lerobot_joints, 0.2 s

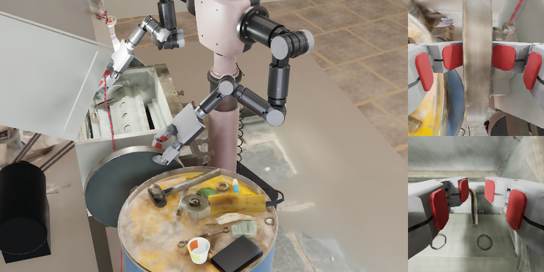R joints -87 103 -147 121 -49 -117 -129, 468 -382 53, 55 -27 -79, -42 -91 1, 33. L joints -97 -82 139 -122 8 80 -28, 553 215 56, 64 -30 -70, -42 -91 1, 11. Torso joints 135. Base. Head -10 60. Camera 1363 1573 1378, -49 -62 -61, -79 62 0
{"right_j1.pos": -87.4, "right_j2.pos": 103.1, "right_j3.pos": -147.3, "right_j4.pos": 120.6, "right_j5.pos": -49.1, "right_j6.pos": -117.0, "right_j7.pos": -128.5, "right_grip.pos": 31, "left_j1.pos": -97.3, "left_j2.pos": -81.6, "left_j3.pos": 138.8, "left_j4.pos": -122.2, "left_j5.pos": 8.0, "left_j6.pos": 79.6, "left_j7.pos": -28.4, "left_grip.pos": 10, "t1.pos": 135.2, "forward.pos": 0.0, "left.pos": 0.0, "turn_left.pos": 0.0, "pan.pos": -9.9, "tilt.pos": 60.0}

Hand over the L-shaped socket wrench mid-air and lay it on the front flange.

{"right_j1.pos": -87.4, "right_j2.pos": 103.1, "right_j3.pos": -147.3, "right_j4.pos": 120.5, "right_j5.pos": -49.1, "right_j6.pos": -117.0, "right_j7.pos": -128.5, "right_grip.pos": 30, "left_j1.pos": -96.4, "left_j2.pos": -81.4, "left_j3.pos": 138.9, "left_j4.pos": -123.0, "left_j5.pos": 8.6, "left_j6.pos": 80.1, "left_j7.pos": -28.5, "left_grip.pos": 10, "t1.pos": 135.2, "forward.pos": 0.0, "left.pos": 0.0, "turn_left.pos": 0.0, "pan.pos": -9.8, "tilt.pos": 60.0}
